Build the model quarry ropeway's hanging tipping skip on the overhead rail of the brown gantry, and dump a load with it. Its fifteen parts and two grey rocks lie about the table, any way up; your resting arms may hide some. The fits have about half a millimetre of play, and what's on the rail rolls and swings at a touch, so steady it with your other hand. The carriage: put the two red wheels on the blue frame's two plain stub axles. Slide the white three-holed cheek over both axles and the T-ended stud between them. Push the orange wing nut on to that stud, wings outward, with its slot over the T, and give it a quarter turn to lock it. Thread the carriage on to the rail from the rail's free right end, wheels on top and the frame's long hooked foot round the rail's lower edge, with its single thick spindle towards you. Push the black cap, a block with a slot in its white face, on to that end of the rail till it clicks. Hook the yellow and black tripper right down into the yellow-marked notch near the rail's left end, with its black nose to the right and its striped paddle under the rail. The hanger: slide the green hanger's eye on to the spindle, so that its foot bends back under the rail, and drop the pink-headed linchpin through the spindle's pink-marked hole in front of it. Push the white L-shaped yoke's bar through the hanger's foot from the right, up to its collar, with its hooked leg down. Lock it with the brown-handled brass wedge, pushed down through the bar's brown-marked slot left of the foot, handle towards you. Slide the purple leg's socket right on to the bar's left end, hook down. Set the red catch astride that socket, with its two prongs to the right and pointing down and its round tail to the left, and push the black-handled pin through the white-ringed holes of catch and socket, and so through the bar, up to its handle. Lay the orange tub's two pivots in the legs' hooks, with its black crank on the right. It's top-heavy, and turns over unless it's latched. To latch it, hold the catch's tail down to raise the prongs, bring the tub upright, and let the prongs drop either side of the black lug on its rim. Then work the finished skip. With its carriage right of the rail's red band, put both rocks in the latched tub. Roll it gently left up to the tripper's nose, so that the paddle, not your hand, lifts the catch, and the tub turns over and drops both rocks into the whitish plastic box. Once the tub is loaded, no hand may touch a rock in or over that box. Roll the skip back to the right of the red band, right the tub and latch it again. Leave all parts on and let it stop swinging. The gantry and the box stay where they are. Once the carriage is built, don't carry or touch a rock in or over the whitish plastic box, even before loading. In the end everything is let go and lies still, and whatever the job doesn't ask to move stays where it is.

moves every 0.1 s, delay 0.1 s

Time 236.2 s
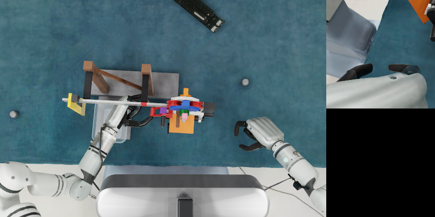C579 R565756281434569470475517595028e623662219 L495738298600496496505505600025e417685249

R480498530480523519500
R477499529482521517500
R472498525482520518500
R472499522483519516500
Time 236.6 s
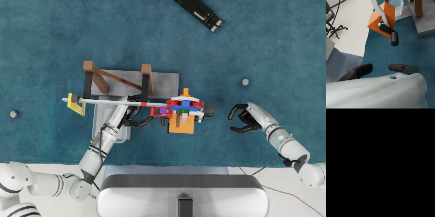C579 R558755294411541481500541591028e619663229 L495738298600496496505505600025e417685249

R470502515488513512500
R468504509493508508500
R472506502496504504500
R476506498
